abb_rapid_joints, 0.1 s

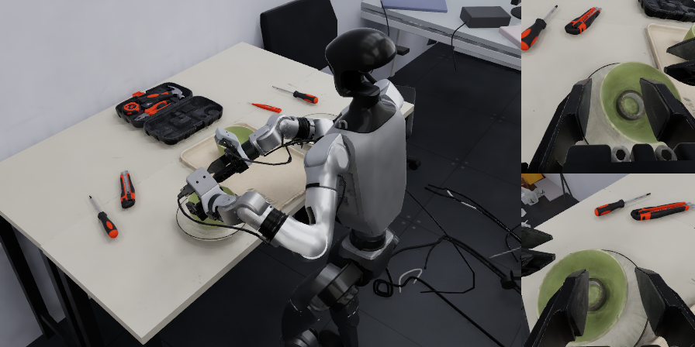R joints -64 17 36 14 49 51 -25, 279 213 112, 47 75 -47, 78 -60 -18, 46. L joints 20 48 52 -27 -62 53 -23, 243 300 115, 87 -20 -46, -13 -97 18, 47. Camera -439 913 918, 49 -61 -63, -78 -62 0
T_ROB_R: MoveAbsJ [-64.2,16.7,36.2,14.5,49.3,50.6,-25.2], vmax, fine, tool0;
T_ROB_R: g_MoveTo 46.3;
T_ROB_L: MoveAbsJ [20.3,48.1,52.4,-27.0,-61.6,52.8,-23.2], vmax, fine, tool0;
T_ROB_L: g_MoveTo 46.5;

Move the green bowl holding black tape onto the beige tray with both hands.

T_ROB_R: MoveAbsJ [-69.7,18.7,35.0,29.2,47.9,45.9,-18.1], vmax, fine, tool0;
T_ROB_R: g_MoveTo 35.8;
T_ROB_L: MoveAbsJ [14.4,51.0,43.8,-20.3,-59.1,52.2,-22.4], vmax, fine, tool0;
T_ROB_L: g_MoveTo 36.5;
